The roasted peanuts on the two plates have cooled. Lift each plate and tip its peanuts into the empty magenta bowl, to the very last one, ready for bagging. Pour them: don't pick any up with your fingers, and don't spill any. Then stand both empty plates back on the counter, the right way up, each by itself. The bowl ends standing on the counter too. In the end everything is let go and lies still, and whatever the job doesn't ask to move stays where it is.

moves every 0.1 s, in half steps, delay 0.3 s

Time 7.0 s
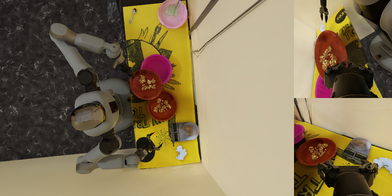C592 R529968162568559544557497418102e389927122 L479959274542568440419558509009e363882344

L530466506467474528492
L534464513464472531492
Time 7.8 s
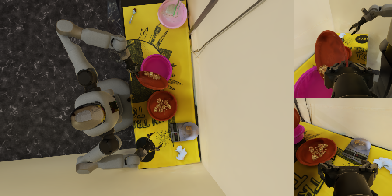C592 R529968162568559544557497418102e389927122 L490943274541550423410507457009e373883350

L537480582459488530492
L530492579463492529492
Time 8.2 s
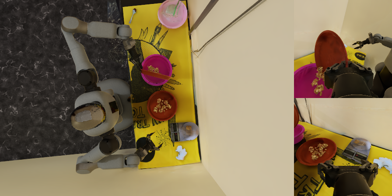C592 R529968162568559544557497418102e389927122 L497935286539531414417471452009e383880354

L505502521493498506492
L500504510
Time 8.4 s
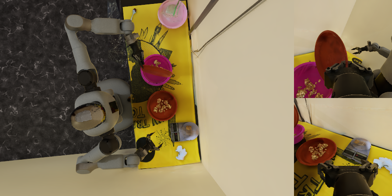C592 R529968162568559544557497418102e389927122 L500933293538524411421458455009e389879356

hold
hold
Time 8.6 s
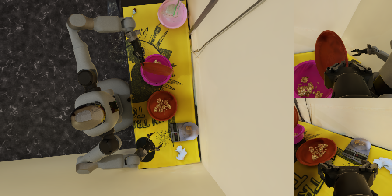C592 R529968162568559544557497418102e389927122 L501933296539521410423453456009e392878357

hold
hold
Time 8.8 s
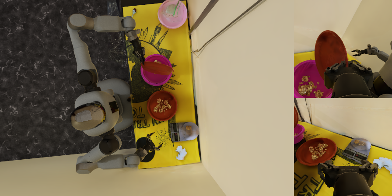C592 R529968162568559544557497418102e389927122 L501934297539521410424453456009e392878357

hold
hold
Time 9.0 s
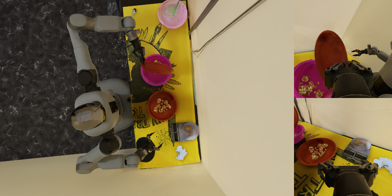C592 R529968162568559544557497418102e389927122 L501934297539521410424453456009e392878357

hold
L496494509506500499492
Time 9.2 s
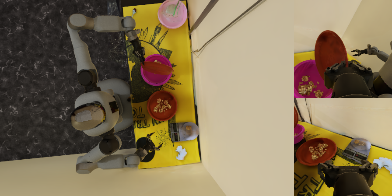C592 R529968162568559544557497418102e389927122 L501934297538521410424452456009e392878357

L490490519513500495492
L481476541530500489492
L471470556544502486492
L470476568555500479492
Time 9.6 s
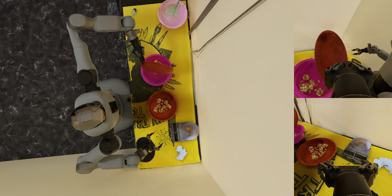C592 R529968162568559544557497418102e389927122 L500934298538524411424454455009e390879356

L465496573563502478492
L461528574567502479492
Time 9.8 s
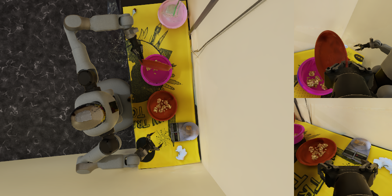C592 R529968162568559544557497418102e389927122 L497933303538535415422463450009e384880354

L463550572569502478492
L460574568567502479492
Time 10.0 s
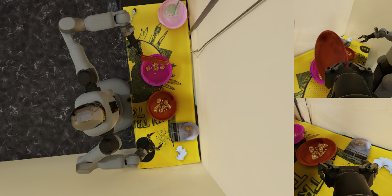C592 R529968162568559544557497418102e389927122 L493933311541550424420480444009e376884351

L459586565567502479492
L456596561565504479492
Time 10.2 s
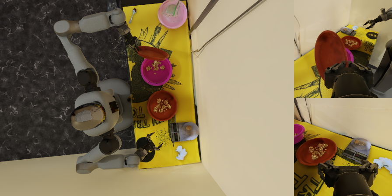C592 R529968162568559544557497418102e389927122 L489938320545565438419500442009e369887347

L457600557565504481492e423490429
L457606557564502482492e431480429
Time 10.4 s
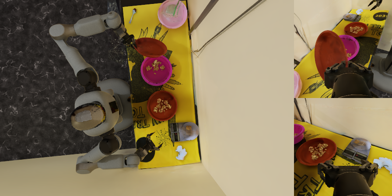C592 R529968162568559544557497418102e389927122 L485946329550575456420522445009e361889341

L458608548562504482492
L460614542550502487492
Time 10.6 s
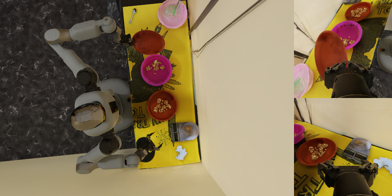C592 R529968162568559544557497418102e389927122 L481956337556580476421541453009e352890334

L464618533539502489492
L471602527523500493492
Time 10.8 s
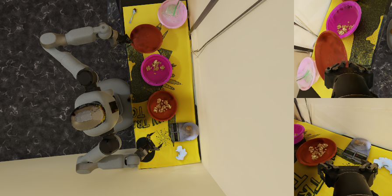C592 R529968162568559544557497418102e389927122 L477967345561579496425556466009e346888327

L475586518510498498492
L493554514
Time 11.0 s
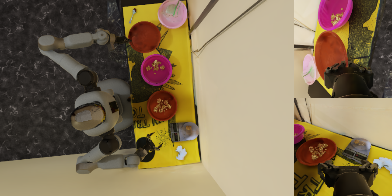C592 R529968162568559544557497418102e389927122 L474978349565575509427565479009e343887324

L496538509
L502522508
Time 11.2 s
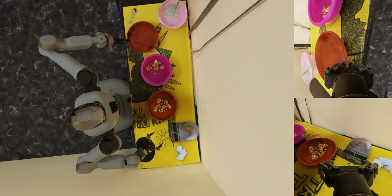C592 R529968162568559544557497418102e389927122 L471989352566574514428568483009e343887324

L501514504
L505496503502500498523
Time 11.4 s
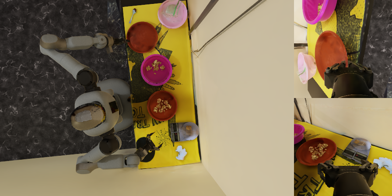C592 R529968162568559544557497418102e389927122 L470994352566573514428568483009e345888326

L507486503502500500523
L505486503502500500520
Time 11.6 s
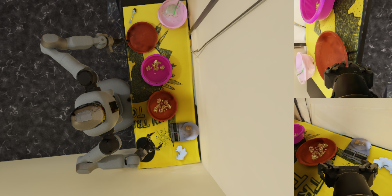C592 R529968162568559544557497418102e389927122 L470996353566573514428568483009e345889327

L502492502500500498506
hold
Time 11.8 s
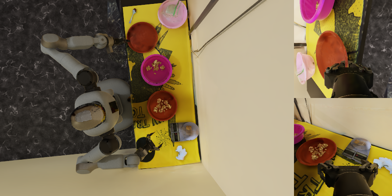C592 R529968162568559544557497418102e389927122 L470996353567573515429568484018e345889327

hold
hold
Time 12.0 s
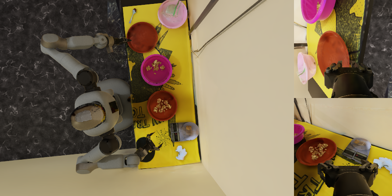C592 R529968162568559544557497418102e389927122 L471995353567573515429568484030e345889327

hold
hold
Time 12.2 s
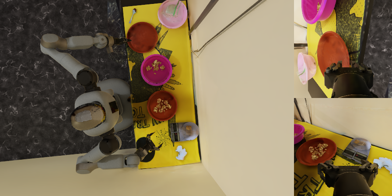C592 R529968162568559544557497418102e389927122 L471994353567573514429568484031e345889327

hold
L489492498500498500506
L476482495500500500506
L467468489
L465458489
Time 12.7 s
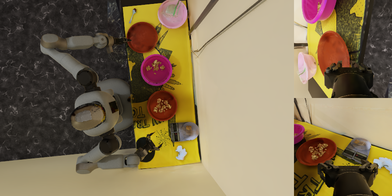C592 R529968162568559544557497418102e389927122 L470994353567573515429569484031e345889326

L472460484502502500500
L479466478502506500500e471494451
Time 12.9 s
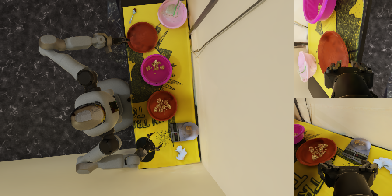C592 R529968162568559544557497418102e389927122 L467992353567573515429569483035e342887323

L496480448500514500500e479506462
L514488425500518500500
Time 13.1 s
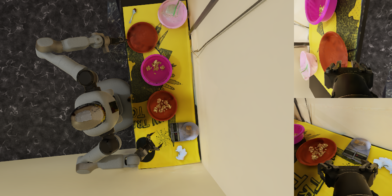C592 R529968162568559544557497418102e389927122 L464988352567573515429569484036e339884318

L535498390498526500500
L541508370498532500500
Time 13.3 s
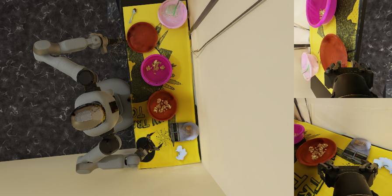C592 R529968162568559544557497418102e389927122 L461985349567573513428568486036e336883314

L549512360498534500500e522524534
L552512359500534498500e533532546
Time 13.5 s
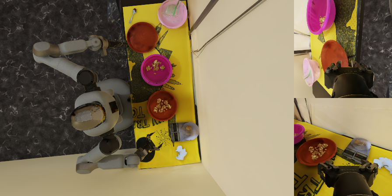C592 R529968162568559544557497418102e389927122 L463984341568573509428568491036e336884313

L557510360500534498500
L553512361498532498500
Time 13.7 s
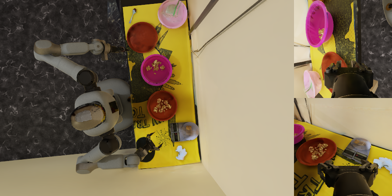C592 R529968162568559544557497418102e389927122 L467986328568574501426568500036e338884317

L555510363498532498500
L553508363498532500500
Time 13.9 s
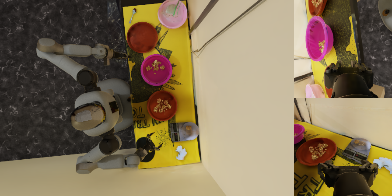C592 R529968162568559544557497418102e389927122 L472987315568573493427568508036e342888322

L558500366500532500500
L561496369500530500500
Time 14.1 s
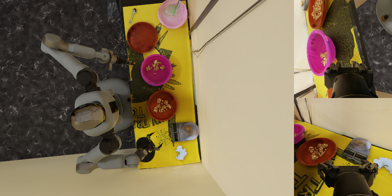C592 R529968162568559544557497418102e389927122 L478989301567573485429568516036e349891331

L567482376500530500500
L575468377500528498500
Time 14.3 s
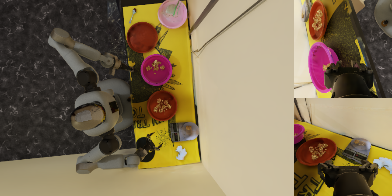C592 R529968162568559544557497418102e389927122 L484990288565573478431568523036e361896340

L577450384499528496500
L568444392497528497500
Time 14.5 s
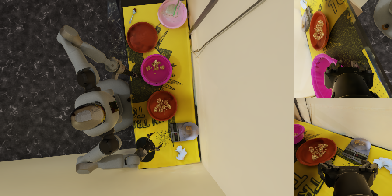C592 R529968162568559544557497418102e389927122 L489990275561574472433567531036e371905343

L555454418499524496500
L541472435500522498500
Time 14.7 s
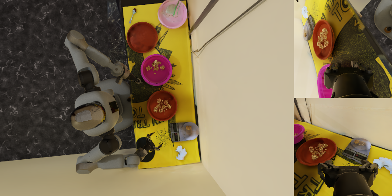C592 R529968162568559544557497418102e389927122 L496986263558574466436567537036e378921339

L527496463500516500500
L519512483502512500500
